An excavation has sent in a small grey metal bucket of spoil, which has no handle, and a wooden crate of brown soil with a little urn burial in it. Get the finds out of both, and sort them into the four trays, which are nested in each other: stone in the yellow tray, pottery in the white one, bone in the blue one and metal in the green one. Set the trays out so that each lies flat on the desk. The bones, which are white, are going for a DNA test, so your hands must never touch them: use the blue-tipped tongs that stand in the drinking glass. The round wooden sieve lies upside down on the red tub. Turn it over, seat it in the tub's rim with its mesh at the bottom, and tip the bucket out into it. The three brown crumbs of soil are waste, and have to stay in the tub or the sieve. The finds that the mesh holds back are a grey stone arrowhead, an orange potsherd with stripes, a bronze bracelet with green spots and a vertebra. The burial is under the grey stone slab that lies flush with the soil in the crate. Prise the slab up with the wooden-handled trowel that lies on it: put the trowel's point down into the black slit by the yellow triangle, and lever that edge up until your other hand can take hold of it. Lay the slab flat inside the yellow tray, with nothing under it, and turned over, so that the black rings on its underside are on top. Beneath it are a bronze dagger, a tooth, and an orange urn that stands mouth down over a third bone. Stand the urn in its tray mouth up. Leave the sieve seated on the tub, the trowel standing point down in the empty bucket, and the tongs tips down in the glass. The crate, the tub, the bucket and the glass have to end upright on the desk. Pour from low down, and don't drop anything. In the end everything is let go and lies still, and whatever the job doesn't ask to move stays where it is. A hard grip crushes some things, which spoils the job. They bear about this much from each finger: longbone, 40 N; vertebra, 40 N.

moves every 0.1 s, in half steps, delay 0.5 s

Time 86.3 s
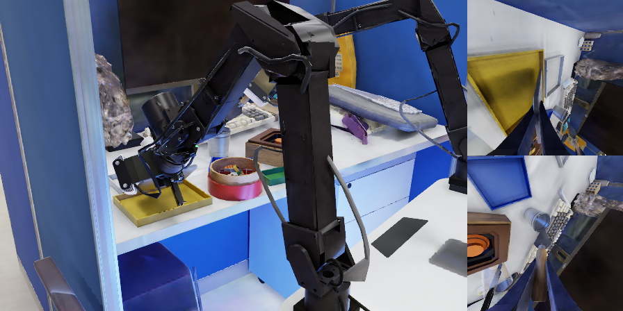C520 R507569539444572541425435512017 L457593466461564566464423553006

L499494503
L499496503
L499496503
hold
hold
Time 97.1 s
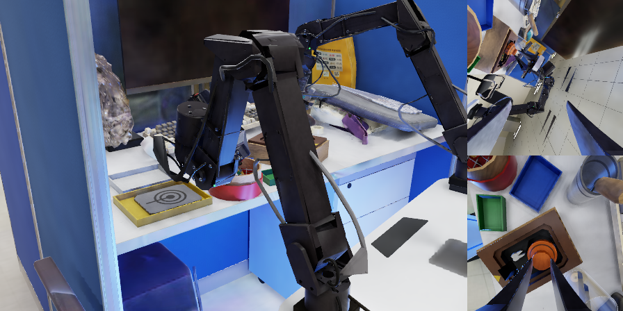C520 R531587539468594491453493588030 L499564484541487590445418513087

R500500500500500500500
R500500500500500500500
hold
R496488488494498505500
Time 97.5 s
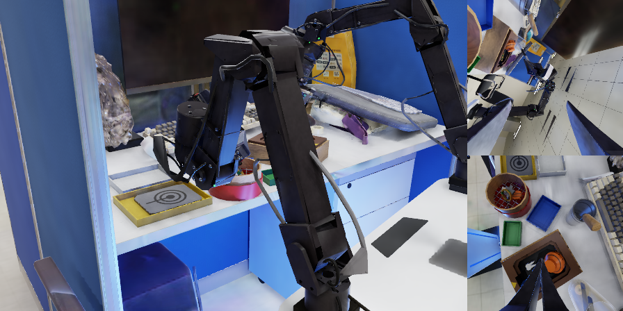C520 R526578531452585477454497589000 L499564484541487590445418513087

R496482493496498506500
R497484495496498506500
R497484495496498506500
R497484495498498505500
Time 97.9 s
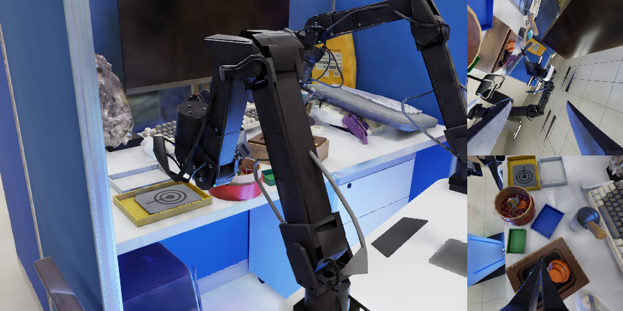C520 R524578528449582473454501589000 L499564484541487590445418513087

R498486496
R499488498
R499492498
R500494500
hold
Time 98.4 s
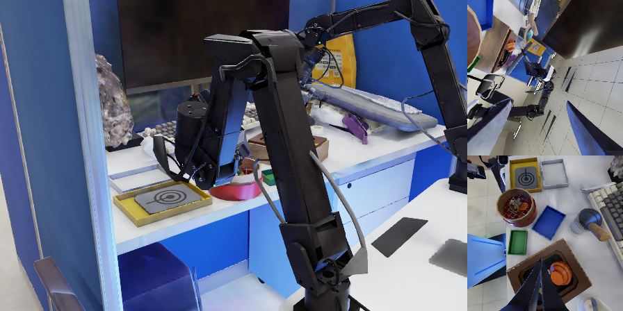C520 R524578527448580471453502588000 L499564484541487590445418513087

hold
hold
hold
R507508505508510498500
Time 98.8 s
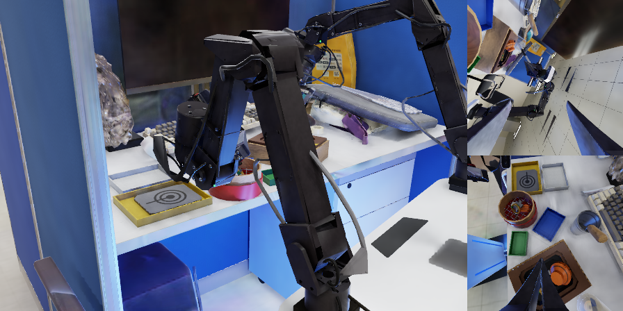C520 R524577527447580471453501588000 L499564484541487590445418513087

R513514513516520496500
R513518522524526495515
R512520525526530494515
R513520527528532493527
R513518527529532495517
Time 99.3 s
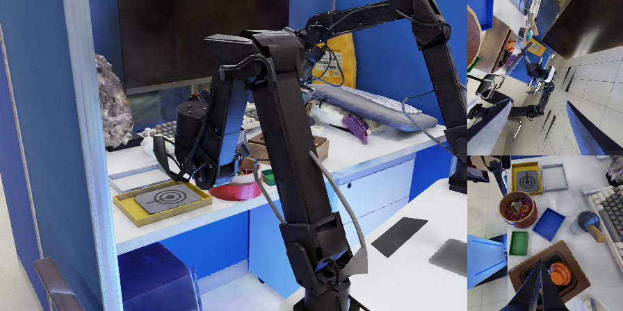C520 R524577527447580471454501589000 L499564484541487590445418513087

R514518529529530495525
R514518529529530495517
R509512522519522497509
R508510521517520498500
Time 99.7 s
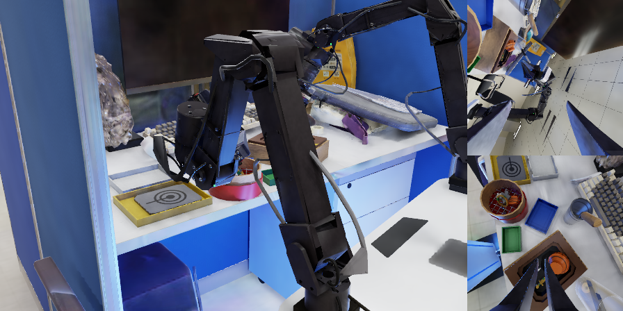C520 R528580529447584490467491594017 L499564484541487590445418513087

R510510520517520498500
R509510518519520497500
R505506515514514497500
R505506515513514498500
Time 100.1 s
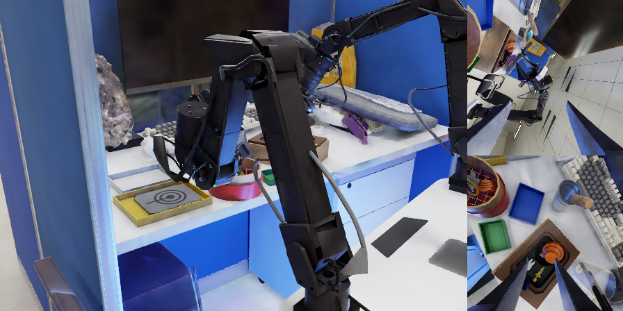C520 R531583533450586511481477595045 L499564484541487590445418513087

R508508516515516499500
R509510518517518498500
R506506517515514499500
R504502512509510500500
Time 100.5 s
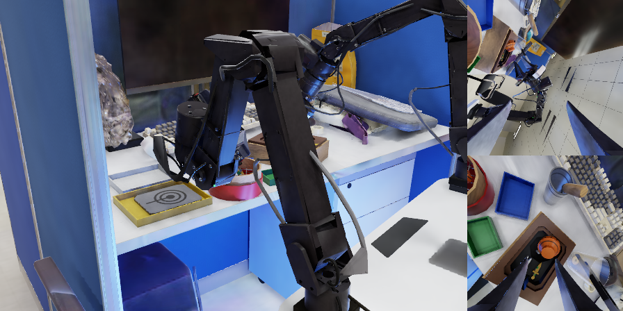C520 R533585535454586523490469595045 L499564484541487590445418513087

R502500508506506499500
R501500506
R501500506
R501500506
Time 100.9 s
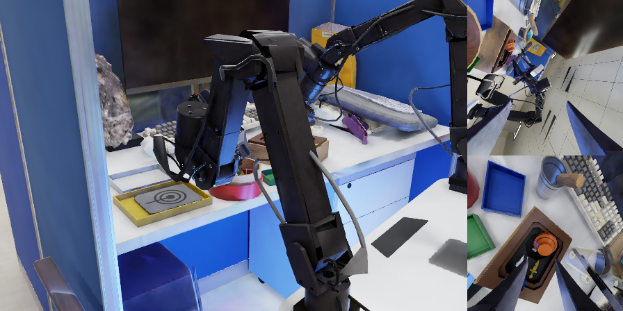C520 R534586536457584533497462593045 L499564484541487590445418513087

R499500503
hold
hold
hold
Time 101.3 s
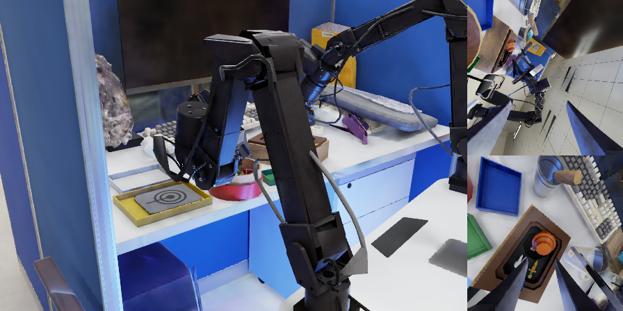C520 R534586537458584535499461592045 L499564484541487590445418513087

hold
R495514509
R491526513
R493526512
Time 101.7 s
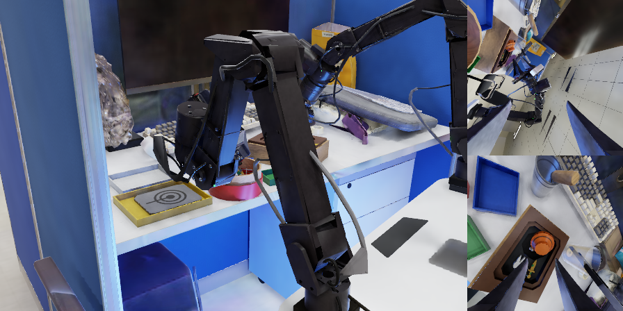C520 R534586537458583537499459591045 L499564484541487590445418513087

R492520511
R491516509
R490516507
R492514506
R492512506
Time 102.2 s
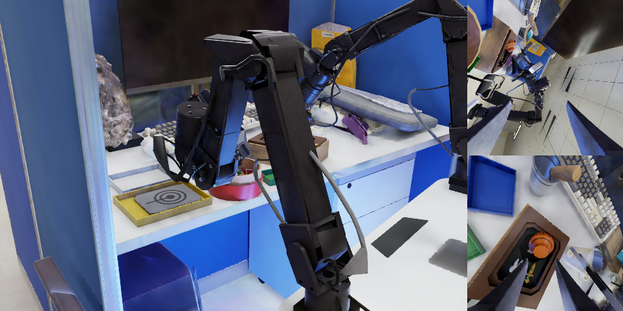C520 R534589539459583537500459591045 L499564484541487590445418513087

R492510506
R493508504
R493506504
R495502503
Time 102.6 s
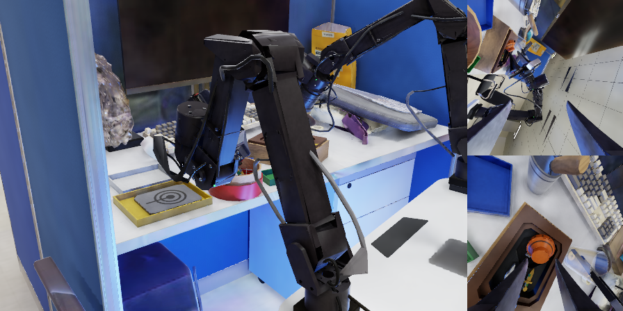C520 R532592540459583538501459591045 L499564484541487590445418513087

R495500503
R496498502
hold
hold
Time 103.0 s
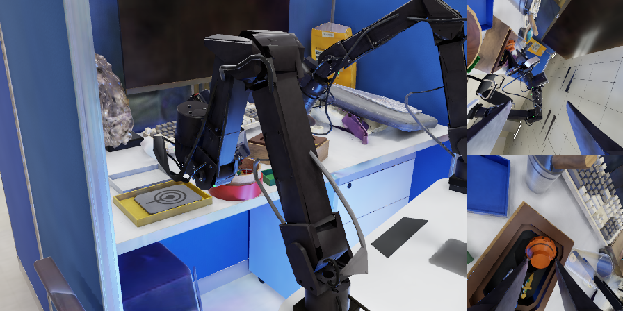C520 R532594541459583538501459591045 L499564484541487590445418513087

hold
R497502499
R497504499
R496504497
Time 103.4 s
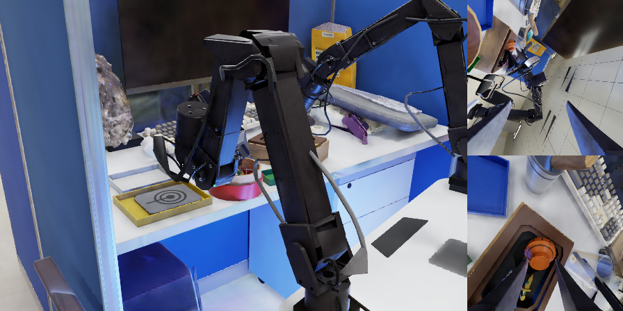C520 R531594542459583538501459591045 L499564484541487590445418513087

R498502496
R498500496501500502460
R499500498502500499460
R501500497502500499468
R502502499500500500470
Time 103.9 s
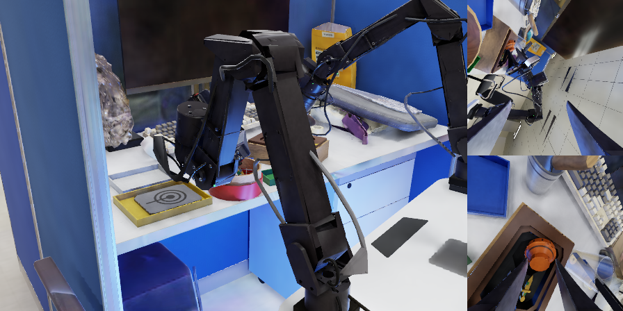C520 R531595542459583537500459591045 L499564484541487590445418513087

R502502499500500500470
R500500500500500500470
hold
hold
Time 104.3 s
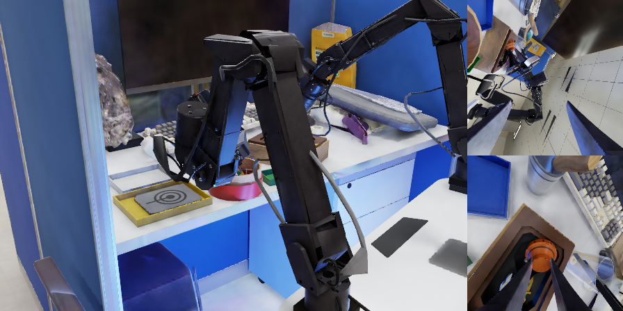C520 R530595541458583537500459591031 L499564484541487590445418513087

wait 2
R502474499503500505490
R502448499505500511490
R491420487498496519490
R484410472489490523490
R475432454475484521490
R471454445468480520490
R471474441461480517490
R470474439461478517490
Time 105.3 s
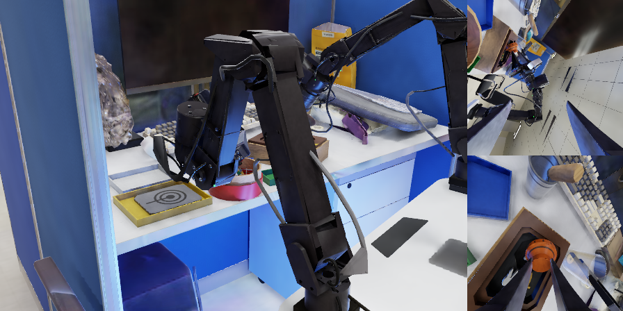C520 R531589541455581538501458591031 L499564484541487590445418513087

R468470440462478519490
R468474440461478517490
R468474440459478516490
R468472440459478516490
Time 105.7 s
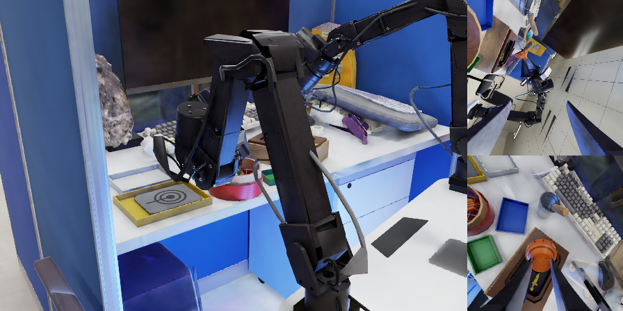C520 R526578533442578522497471596031 L499564484541487590445418513088

R470470439460478518490
R469470437461476517490
R467466438461476520490
R467466438462476519490
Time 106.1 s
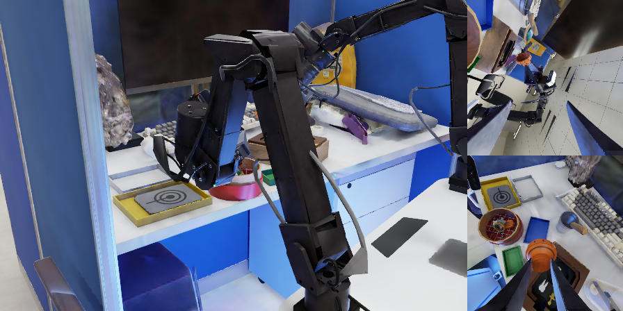C520 R520574523432573496486492599031 L499564484541487590445418513088

R479474457473484513490
R481476462477486512490
R480476465477486512490
R481476462477484512490
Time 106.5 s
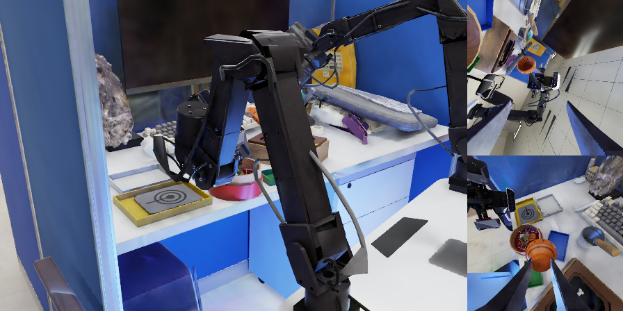C520 R514570513428563471473514595031 L499564484541487590445418513088

R488478470482488509490
R490480476484490508490
R489482478486490507490
R489484478488490508490
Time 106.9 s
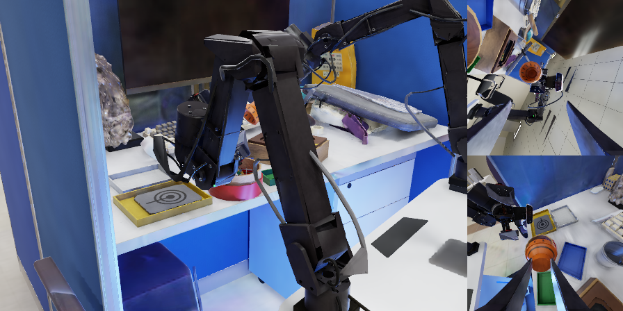C520 R510566505427551455464527589031 L499564484541487590445418513088

R491484478488492508490
R492482479488492508490
R494486479487490506490
R496490482488492504490
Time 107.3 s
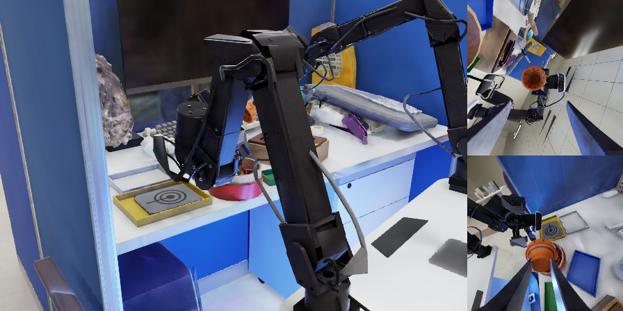C520 R508564501428543446457534584031 L499564484541487590445418513088

R498492487492494502490
R499490494496496502490
R499492494
R501494493
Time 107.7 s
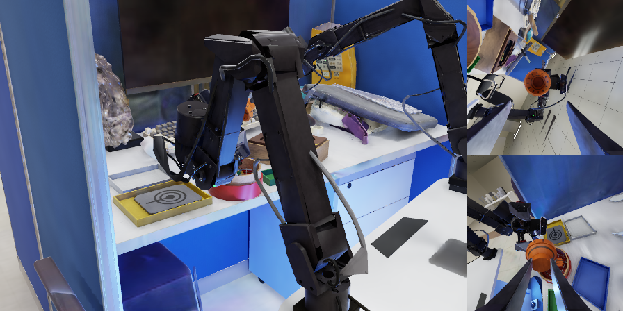C520 R506562498428537442453536581031 L499564484541487590445418513088

R502496495
R502496495
R501496497
hold
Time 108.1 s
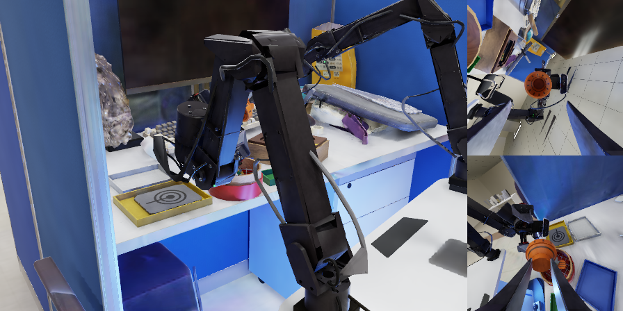C520 R506562497428535439452538579031 L499564484541487590445418513088

hold
hold
hold
L505502511502500499500
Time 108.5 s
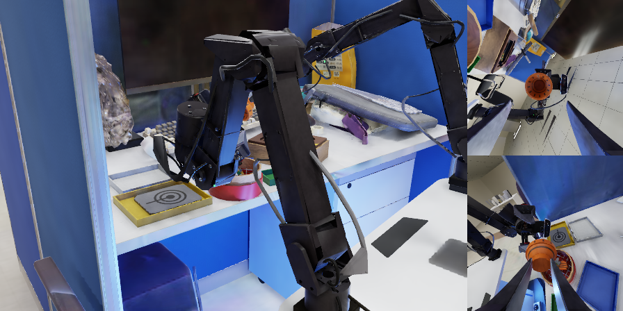C520 R506561496429534438451539578031 L499564484541487590445418513088

L510502524
L513504536
L509504536500498496500
L507506532
L503506525
L504506521
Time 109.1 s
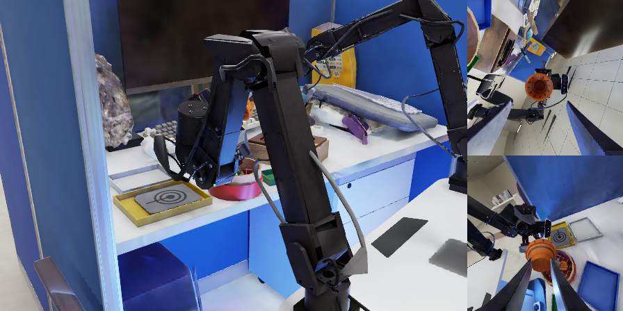C520 R506561496429534438451539578031 L500563485542486590445417513088

L502506517
L504504516
L504504516
L504504518
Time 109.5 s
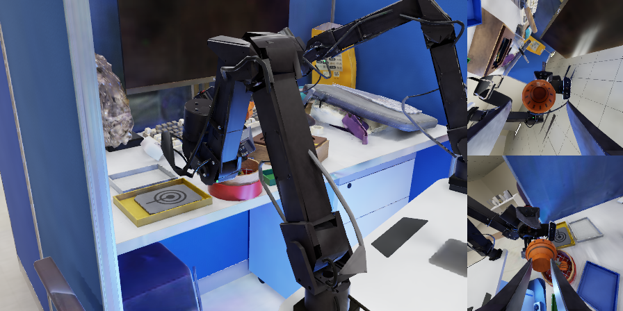C520 R506561496429534438451539578031 L502563491542484589444418512088

L503506514
L500506509497498499460
L496506504497498499460
L497506504500498500460
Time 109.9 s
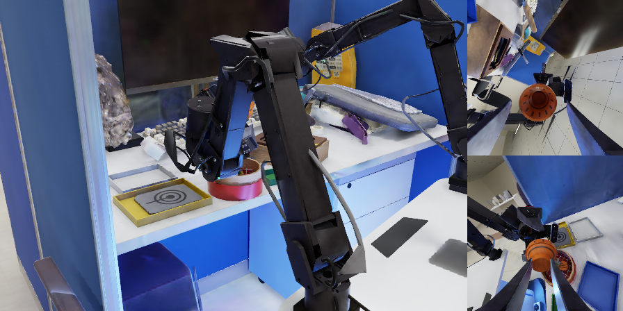C520 R506561496429534438451539578031 L504563494542484589444418512088

L499506503500498500460
L498506501500498500460
L498504501500498500460
L498504501
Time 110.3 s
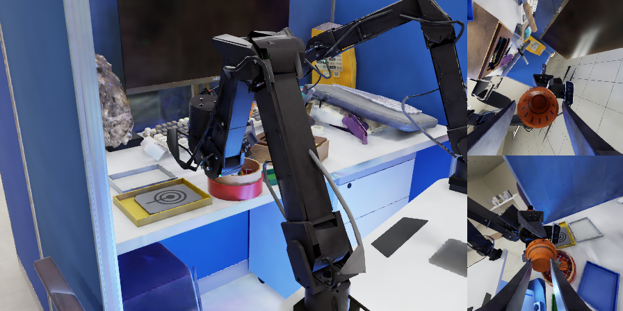C520 R506561496429534438451539578031 L504563496542485590444418512066

L498504501
L498504501
L498504501
hold
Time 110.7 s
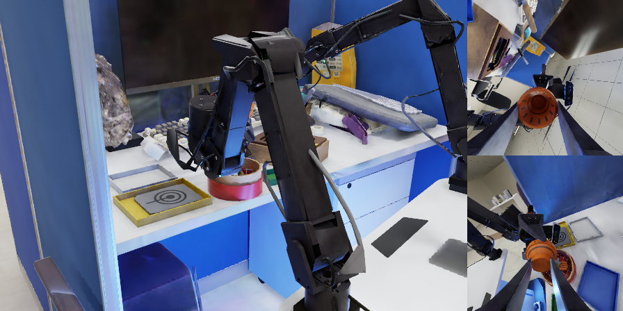C520 R506561496429534438451539578031 L504563496541484590444418512058

hold
hold
R500498500498500501518
R500500500498500501518
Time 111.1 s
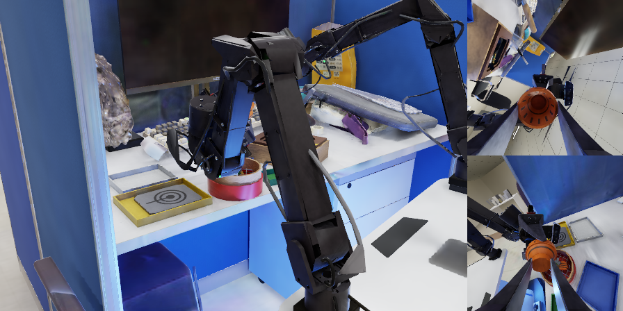C520 R506561496429534438451539578031 L504563496541484590444418511058

R500498500501500502515
R501504502 L504492498
R501506502 L504490498
R501504502 L504492498
L504492498
R516494514 L497494490
R532488529 L494496483
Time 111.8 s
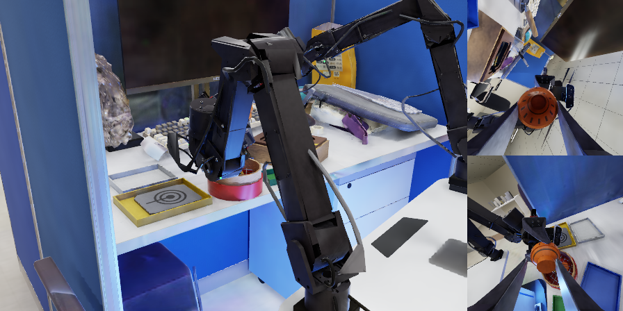C520 R506561496429533437450540577047 L504564496539485591443419511058

R548490543502506499500 L483506484493502508490
R558498549504512498500 L471512487488502517490
R550502542504514498500 L471514492487502518490
R546512544505520497500 L471522496482502522490
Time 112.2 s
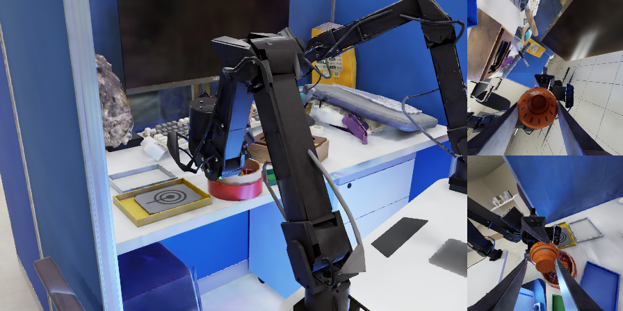C520 R506561496429534438451539578047 L504564496540485590443419512058

R548524548510528497500 L466524499478504529490
R534520541510524497500 L475522499483504524490
R533516544510526497500 L477526498482504522490
R542522548510530497500 L470528499479504526490
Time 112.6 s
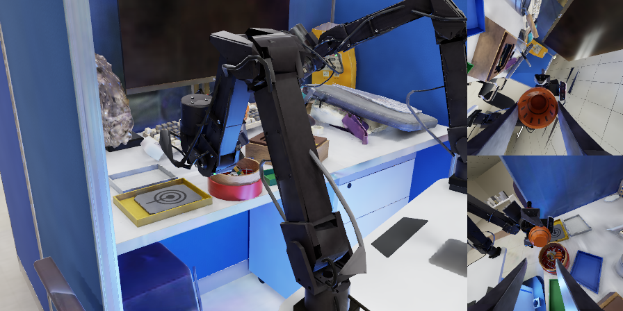C520 R515559505426535443456538581047 L500564494542491590448416515058

R535518543508526498500 L477520498484504521490
R533518544508528498512 L475522495483504524490
R541522547510530497512 L467526496478504529490
R535518543508526498507 L472522498482504522490
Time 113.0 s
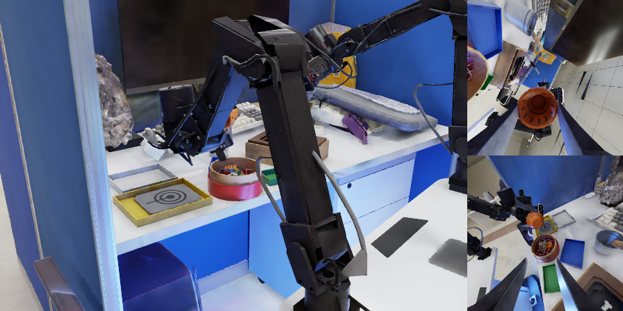C520 R523563512419540456469534589047 L494567494543507590461411525058

R534518546511526499500 L475532495479504521490
R542522548510530497500 L469534495477504525490
R535518543508526498500 L473526495482504522490
R536518545510528497500 L474526493479504521490
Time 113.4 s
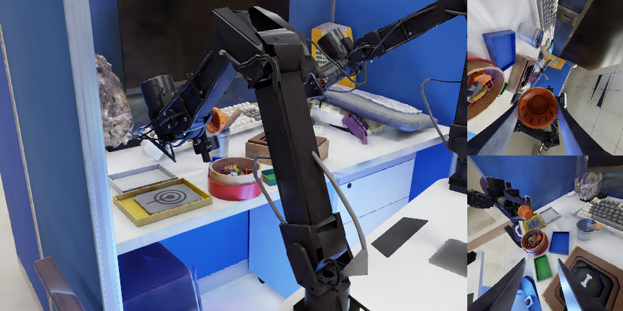C520 R531567519414543473485529595055 L488570494542523588476409535058

R543522550510530497500 L469528495478504524490
R537518544508526498500 L475524495481504521490
R538518546508526498500 L475528495481504521490
R543520550511530499500 L468528494478504524490
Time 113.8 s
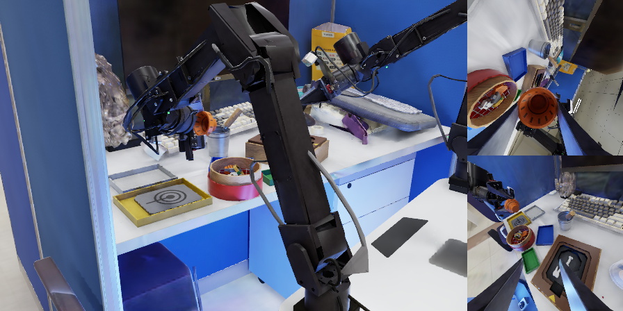C520 R539571527412546491502523597059 L482573494538539584491411545058

R536516545510526497500 L473522495481502521490
R538516546510528497500 L474524493479504521490
R545520549511530499500 L468526494477504525490
R539518543508526498500 L474524493481504521490
